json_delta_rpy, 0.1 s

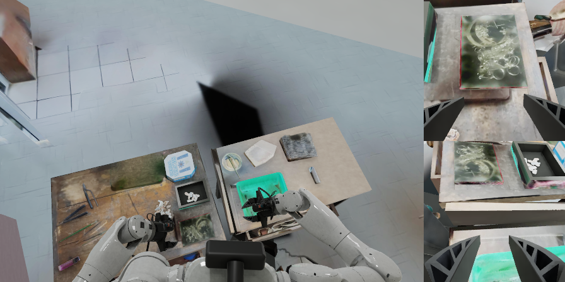R 299 -103 71, -1 66 -75, 98 17 13, 35. L 197 205 57, 13 -48 -87, -96 -27 0, 79. Camera -2 55 1241, 48 1 -88, 5 -100 2

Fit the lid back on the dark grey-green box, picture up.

{"right": {"position": {"x": -6.0, "y": 24.5, "z": -0.3}, "rotation": {"roll": -1.8, "pitch": 1.5, "yaw": 0.7}, "grip": 0.40}, "left": {"grip": 0.87}}
